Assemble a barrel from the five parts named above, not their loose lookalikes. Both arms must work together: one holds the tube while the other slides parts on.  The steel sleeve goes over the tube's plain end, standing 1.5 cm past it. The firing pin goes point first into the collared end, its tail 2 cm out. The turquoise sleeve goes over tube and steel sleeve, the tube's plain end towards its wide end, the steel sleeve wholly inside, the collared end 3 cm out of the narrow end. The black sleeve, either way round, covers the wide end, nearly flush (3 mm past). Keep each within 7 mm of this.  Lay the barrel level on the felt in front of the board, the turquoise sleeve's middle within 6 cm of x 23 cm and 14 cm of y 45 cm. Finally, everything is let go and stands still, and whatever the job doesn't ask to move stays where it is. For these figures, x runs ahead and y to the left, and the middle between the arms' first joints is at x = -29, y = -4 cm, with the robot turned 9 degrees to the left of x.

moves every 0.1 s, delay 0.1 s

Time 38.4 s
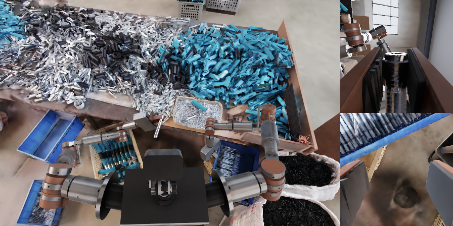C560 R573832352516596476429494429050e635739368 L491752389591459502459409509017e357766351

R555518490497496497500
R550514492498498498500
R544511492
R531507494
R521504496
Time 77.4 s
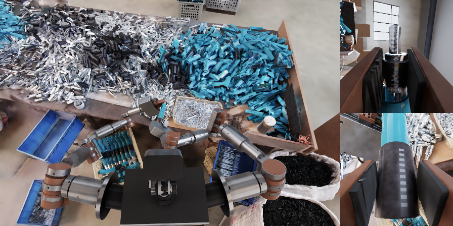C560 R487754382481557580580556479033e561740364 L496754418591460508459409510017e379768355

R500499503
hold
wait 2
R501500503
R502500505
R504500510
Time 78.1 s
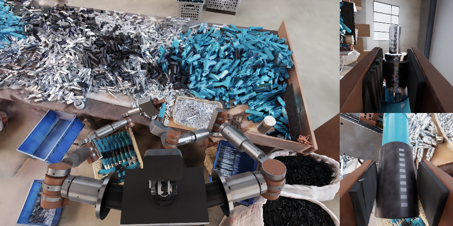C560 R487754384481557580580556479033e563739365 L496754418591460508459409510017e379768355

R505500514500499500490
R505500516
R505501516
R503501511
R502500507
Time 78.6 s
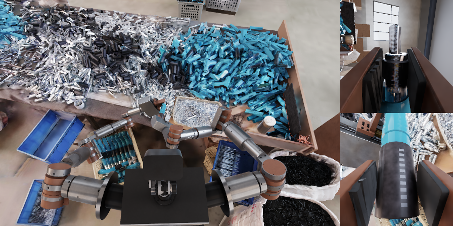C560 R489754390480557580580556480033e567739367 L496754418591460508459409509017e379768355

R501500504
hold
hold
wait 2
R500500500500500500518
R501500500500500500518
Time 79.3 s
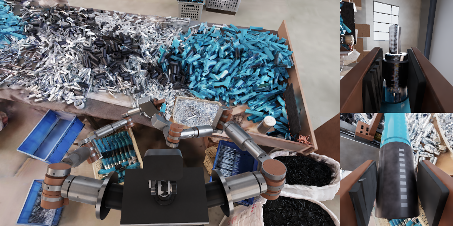C560 R489754392480557580580556480034e568739368 L496754418591460508459409509017e379768355

R500500500500500500514
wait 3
R501499499
R501499498
R503494492500500500522
R506489487500500501522
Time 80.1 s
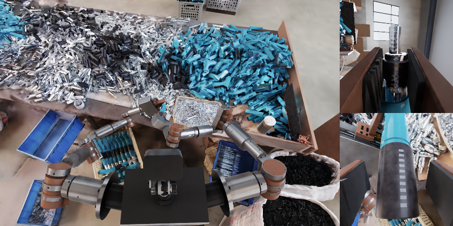C560 R490753391481557580580556479066e567738368 L496754418591460508459409509017e378768356

R508482481500500501506
R511478475 L499500500500500501490
R510478475 L493501499502502507490
R509480478e490480503 L488503498503503511490
R505486485e494480505 L481505498506505517490
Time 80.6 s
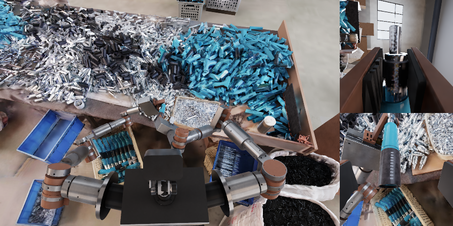C560 R496743380480558579580556479072e564734368 L493754418594467505467406509017e372762359

R503489491 L476506496508507523490
R502495495 L471507498509508526490
R500499499 L469508498510509526490
Re503486506 L468509499512511525490
Re503482507 L470510499513512524490
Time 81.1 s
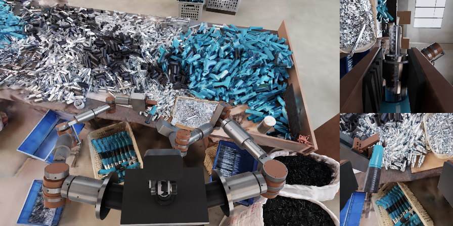C560 R497741377480557579580556479072e562729369 L480758416599509489508400497017e356740368

R500498501 L470512502514512523490e500461513
L470512502514514523490e507467511
L471512504514514521490
Re503484505 L471512504515515519490
Re503480506 L471515505517516518490
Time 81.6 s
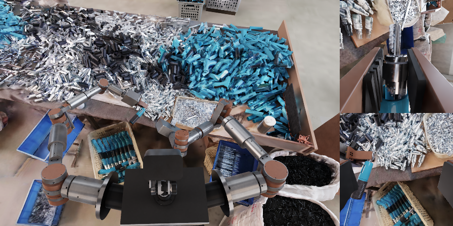C560 R497741376480558579580557479072e563724371 L461767415577557471546419462017e357718376

R501498501 L472515506518517517490
L471516508518518515490
L471518508518519514490
Re503485504 L471519509519519512490
Re503481505 L471520510519519510490
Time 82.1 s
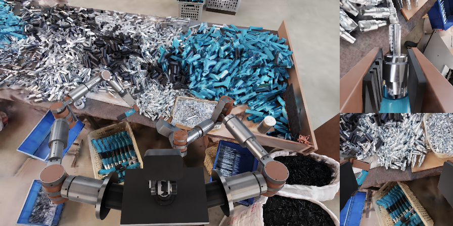C560 R497741376480557579580557479072e563720372 L447776418549583473546449427017e362711378

R501498502 L471521511518520508490
L471522512518521507490e491511496
L472523512517522505490e487517494
Re502485502 L473524512516522503490
Re502481503 L474525511513520501490
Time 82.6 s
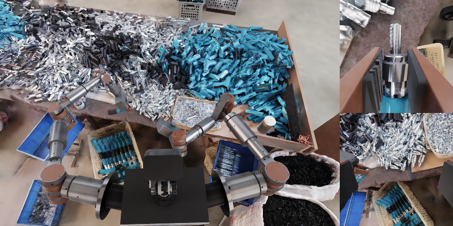C560 R497741376480558579580557479072e564714373 L430789425529595490511486402017e358715376

R500498501 L475525510511518501490
L483522507508513501490e492524492
L489520504505509500490e496528493
Re502487501 L497518502502504499490
Re502483502 L499514500
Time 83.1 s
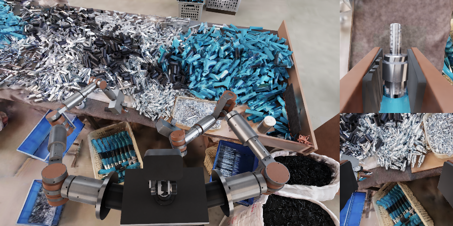C560 R497741377480557579580556479072e565710374 L422799429526596496490499400017e353723373

R501498501 L500510500
L500507500e504519496
L500504500e504520496
Re501489500 L502503499
Re501489500
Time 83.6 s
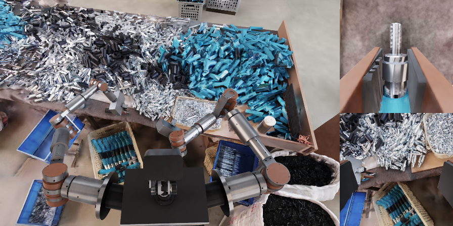C560 R497741377480557579580557479072e565706374 L422804428527596496490499400017e354729372

hold
hold
hold
L500501500
hold
L500502500500500500521
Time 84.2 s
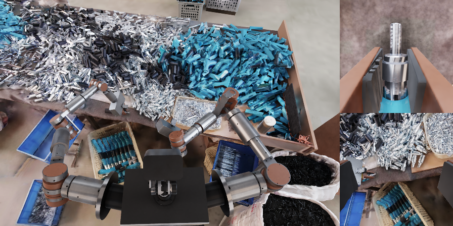C560 R497741377480557580580556480072e565703374 L422804428527596496490499401017e354730371

L500502500500500500521
L500501500500500500514
Le502505499
L500496500e502504499
L500492500
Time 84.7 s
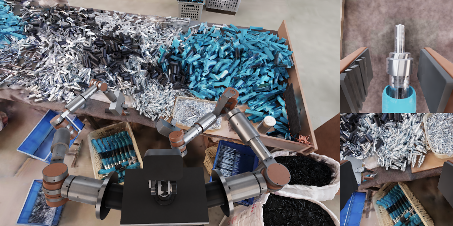C560 R497741377480557580580556480072e565703374 L422803429527596497490500401037e354730371

L500483500
L500476500
L492471502500500500534
L485469503500500500534
L479466504501500500514
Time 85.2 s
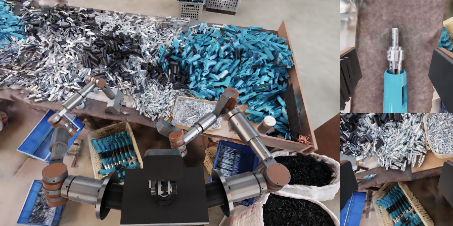C560 R497741377480557580580556480072e565703374 L419792429526596496490499401071e352725372

L475465504
L479473504
L484479503
L491489502
L497497501e501503500
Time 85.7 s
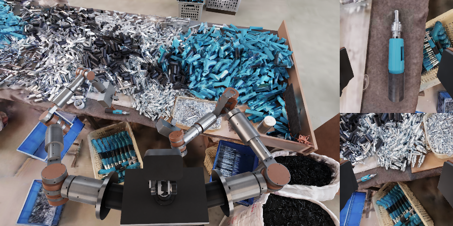C560 R497741377480557580580556480072e565703374 L409778430526596497490500401071e346719371

Le503505500
hold
hold
hold
hold
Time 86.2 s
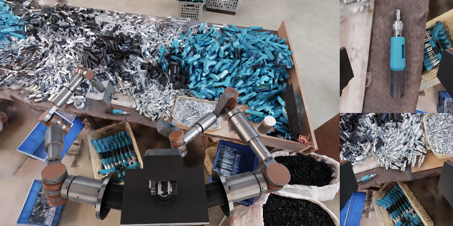C560 R497741377480557580580556480072e565703374 L410778430527596497490500401071e346719370

hold
hold
hold
hold
hold
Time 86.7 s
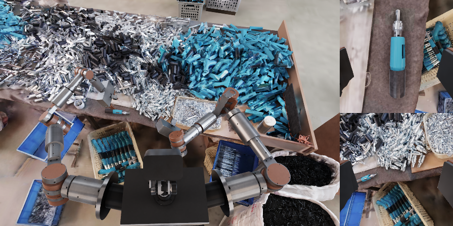C560 R497741377480557580580556480072e565703374 L410778430527596497490500401071e346719370

hold
hold
hold
hold
hold
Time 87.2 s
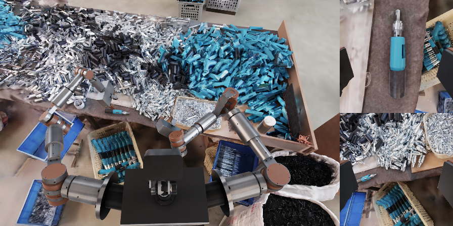C560 R497741377480557580580556480072e565703374 L409778430527596497490500401071e346719370

done
